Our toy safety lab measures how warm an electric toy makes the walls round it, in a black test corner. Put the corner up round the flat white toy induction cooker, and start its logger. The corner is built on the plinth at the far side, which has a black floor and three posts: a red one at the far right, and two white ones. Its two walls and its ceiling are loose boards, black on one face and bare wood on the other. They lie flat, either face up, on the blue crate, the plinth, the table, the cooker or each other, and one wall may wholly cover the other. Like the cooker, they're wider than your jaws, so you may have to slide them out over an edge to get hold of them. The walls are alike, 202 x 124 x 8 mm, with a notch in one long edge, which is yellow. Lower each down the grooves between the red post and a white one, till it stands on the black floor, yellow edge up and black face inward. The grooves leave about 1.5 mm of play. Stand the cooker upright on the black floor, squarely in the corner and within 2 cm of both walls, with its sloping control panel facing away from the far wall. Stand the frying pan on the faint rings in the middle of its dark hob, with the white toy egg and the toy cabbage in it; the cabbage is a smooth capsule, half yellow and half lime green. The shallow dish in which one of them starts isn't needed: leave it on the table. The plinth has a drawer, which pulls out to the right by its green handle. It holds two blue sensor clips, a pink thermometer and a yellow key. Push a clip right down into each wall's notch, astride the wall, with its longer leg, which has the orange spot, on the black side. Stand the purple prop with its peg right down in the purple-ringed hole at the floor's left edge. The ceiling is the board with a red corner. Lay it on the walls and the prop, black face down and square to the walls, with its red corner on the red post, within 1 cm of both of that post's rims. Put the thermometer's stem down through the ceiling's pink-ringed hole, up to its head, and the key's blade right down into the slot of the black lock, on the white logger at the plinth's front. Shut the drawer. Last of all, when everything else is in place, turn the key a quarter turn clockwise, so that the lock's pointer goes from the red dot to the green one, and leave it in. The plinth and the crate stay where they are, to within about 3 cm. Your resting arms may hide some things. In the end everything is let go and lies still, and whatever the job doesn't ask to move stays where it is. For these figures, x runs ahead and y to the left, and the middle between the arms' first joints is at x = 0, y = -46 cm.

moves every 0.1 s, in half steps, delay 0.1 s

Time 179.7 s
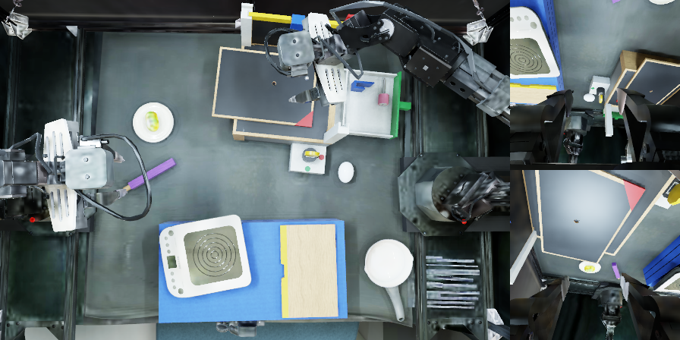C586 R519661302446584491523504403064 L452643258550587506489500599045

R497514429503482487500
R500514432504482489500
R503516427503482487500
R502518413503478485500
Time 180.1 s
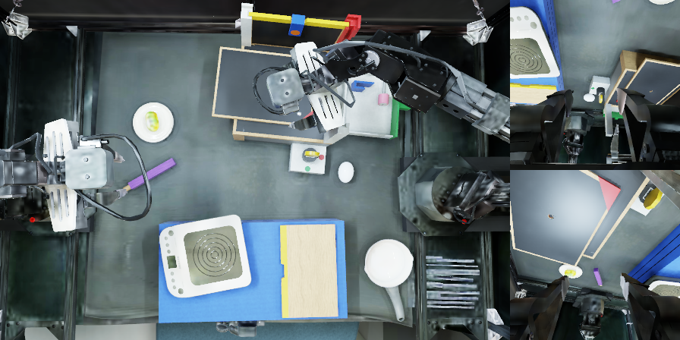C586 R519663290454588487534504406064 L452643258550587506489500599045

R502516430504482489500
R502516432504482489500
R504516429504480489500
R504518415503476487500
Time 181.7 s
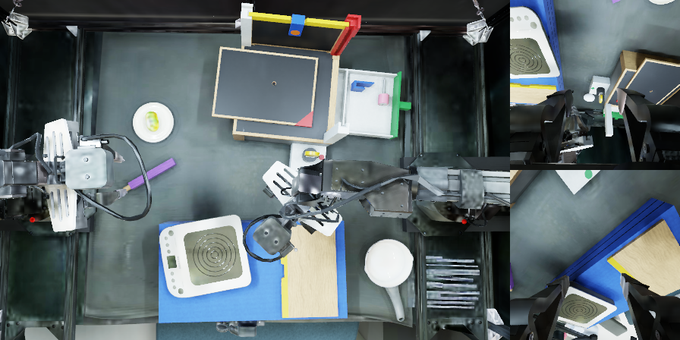C586 R521672242483596479575498433064 L452643258550587506489500599045

R507512433504480493500
R507512437505480495500
R507512433507478496500
R509514418509474494500
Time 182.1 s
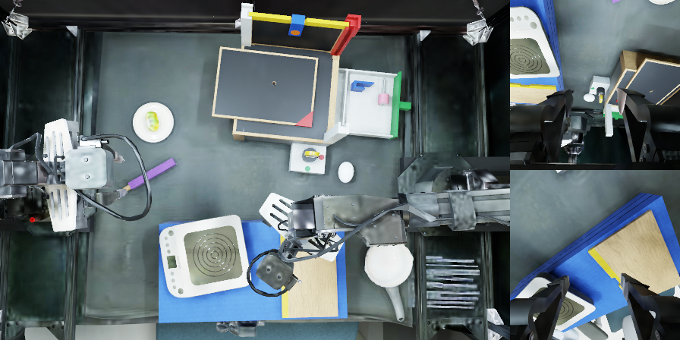C586 R522674230490597479583496444064 L452643258550587506489500599045

R508510430507480496500
R509510434507480496500
R510510432508478498500
R513512419507474496500
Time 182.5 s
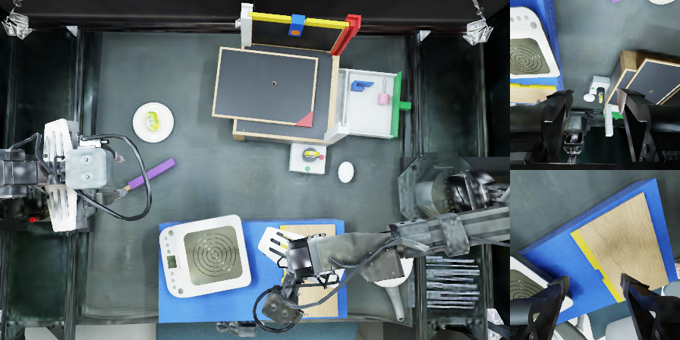C586 R524676218495598482589496455064 L452643258550587506489500599045

R511510434506480499500
R511510436508480498500
R512510431510478500500
R518512420512474499500
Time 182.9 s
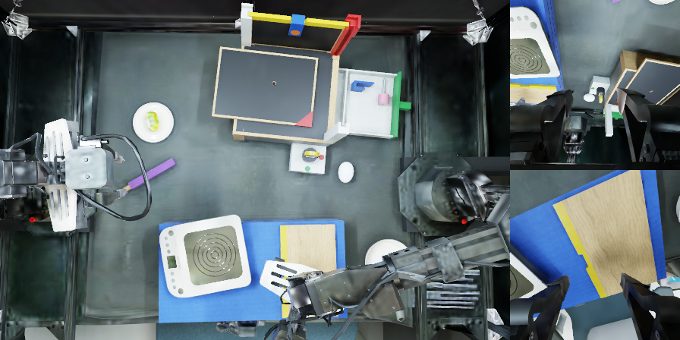C586 R526678206499599486594496467064 L452643258550587506489500599045

R515510435508478500500
R516510437508478500500
R515510433511478502500
R519512425513476501500
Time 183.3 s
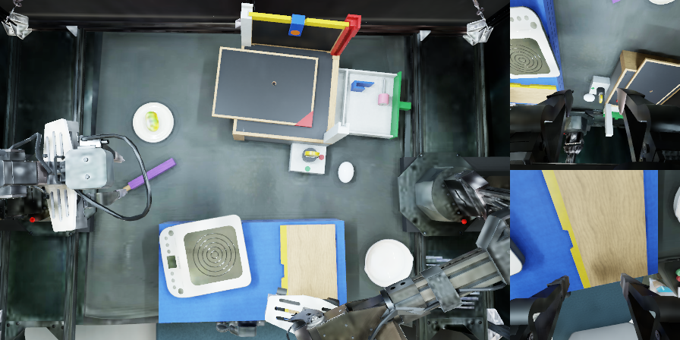C586 R529680194502600491598497480064 L452643258550587506489500599045

R520510436511480502500
R517514449509484502500
R509516461509486504500
R509518467507488502500
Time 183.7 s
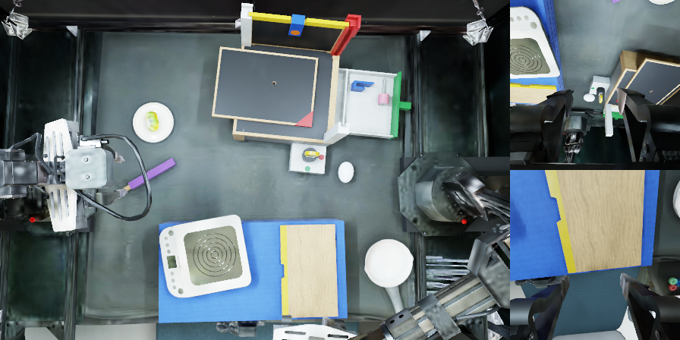C586 R532682184502600497600497491064 L452643258550587506489500599045

R509514469507490502500
R508510473505492503500
R507508478505494503500
R506508480503494503500
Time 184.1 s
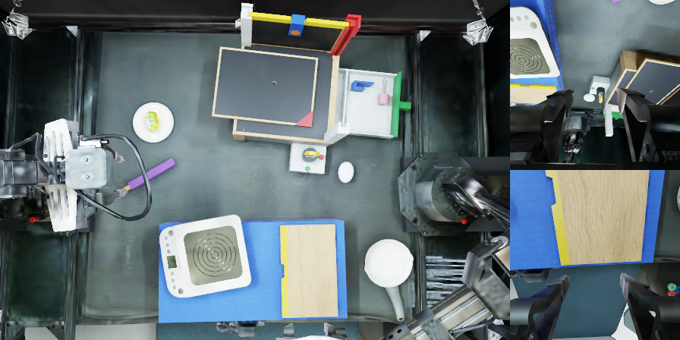C586 R534685180502600500600498497064 L452643258550587506489500599045

R504508483503494503500
R506506482503494503500
R506506482503494503500
R503502485
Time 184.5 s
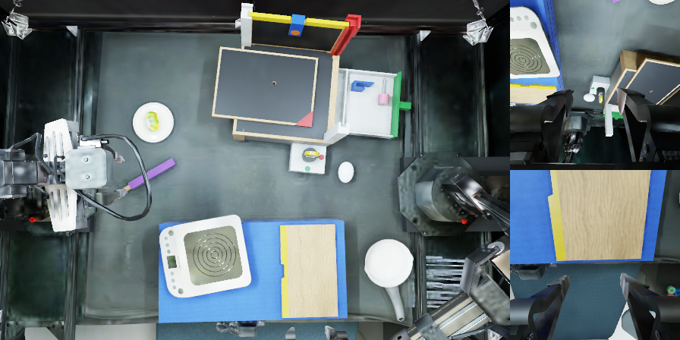C586 R535687178501600502600499500064 L452643258550587506489500599045

R500500490
R499498494
R499500494
R499500494
R499498496
R501498496
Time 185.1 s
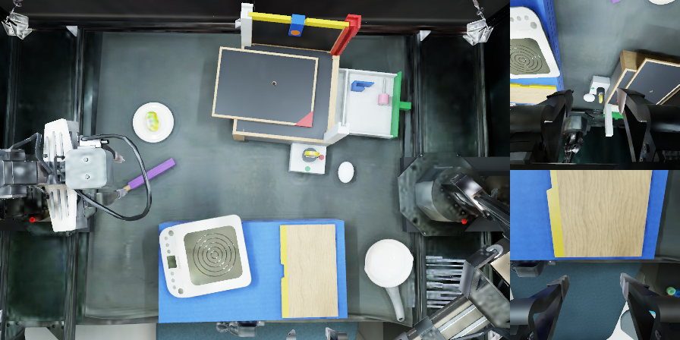C586 R535687176501600502600499501064 L452643258550587506489500599045

hold
hold
hold
hold
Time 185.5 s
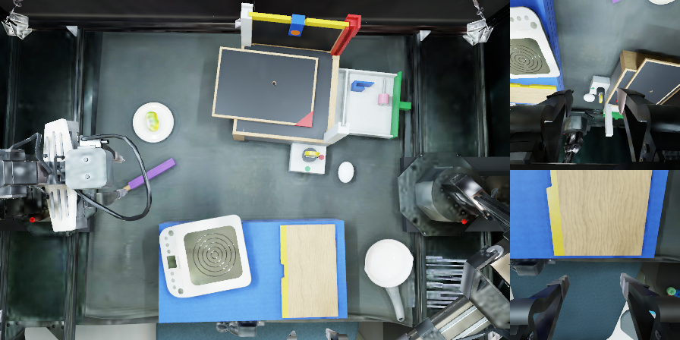C586 R535687176500600503600500501064 L452643258550587506489500599045

hold
R500512502
R500524502
R503530505
R507530511
R507524511
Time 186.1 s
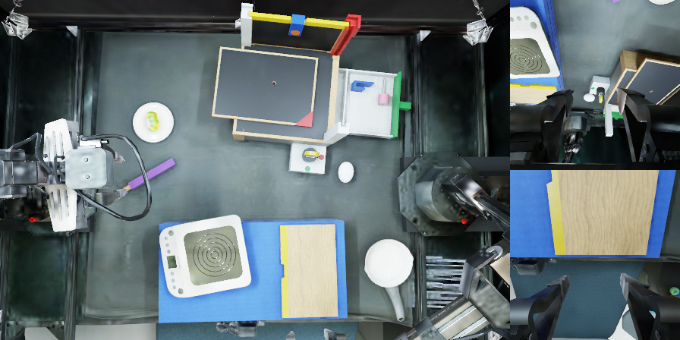C586 R534689175499600501600501501064 L452643258550587506489500599045

R507520511
R504516509
R504514509
R505514521
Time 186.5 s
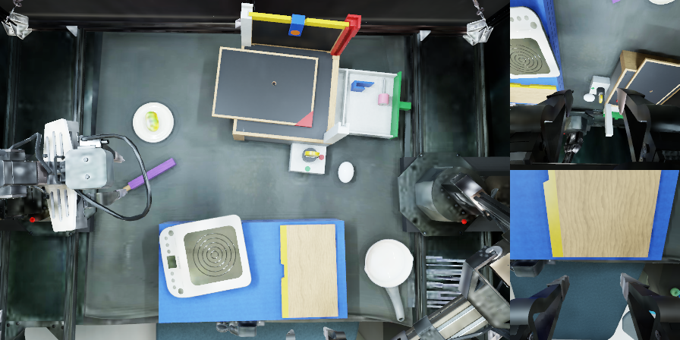C586 R535690175499600501600501501064 L452643258550587506489500599045

R504512532
R503508540
R499500546
R498498550
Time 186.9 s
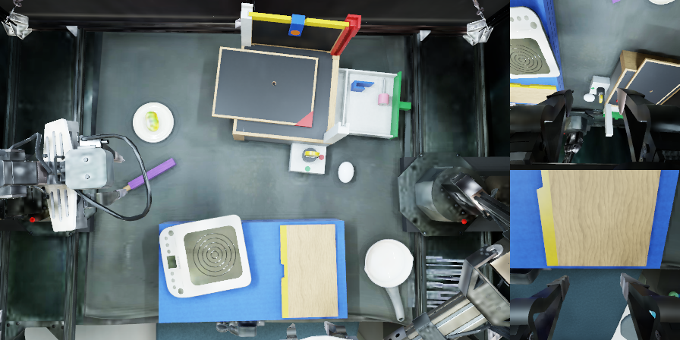C586 R536693178500600502600500502064 L452643258550587506489500599045

R499498548
R498498535
R498498535
R500500535
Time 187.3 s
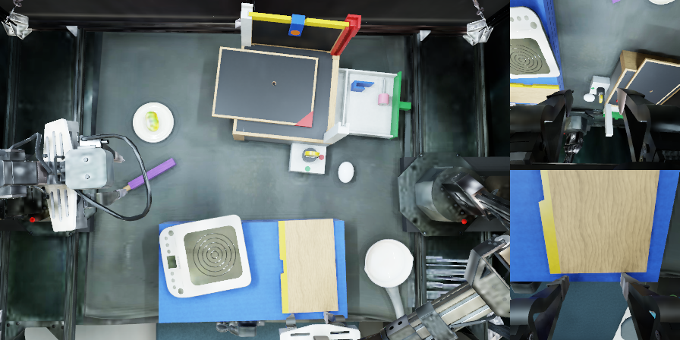C586 R535692183500600502600500502064 L452643258550587506489500599045

R499500537
R499502531
R499502531
R500504533
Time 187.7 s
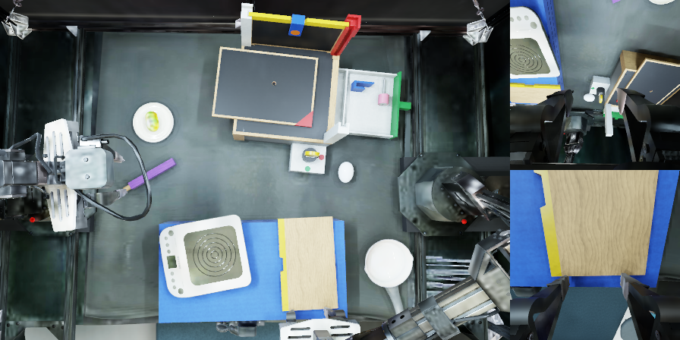C586 R535692186499600501600501502064 L452643258550587506489500599045

R500504535
R499504537
R500504533
R500506527
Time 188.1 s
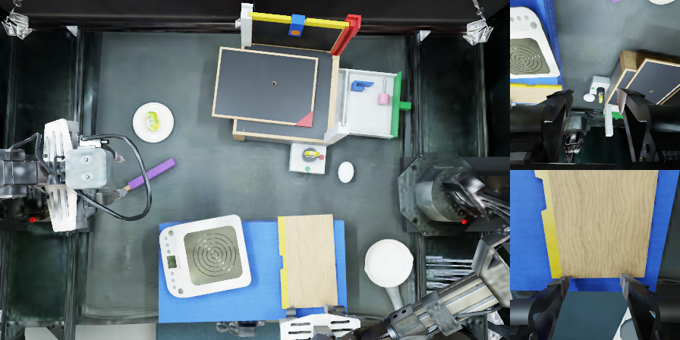C586 R535692188499600501600501502064 L452643258550587506489500599045

R499506523
R501506520
R501506520
R501506520
R502506516
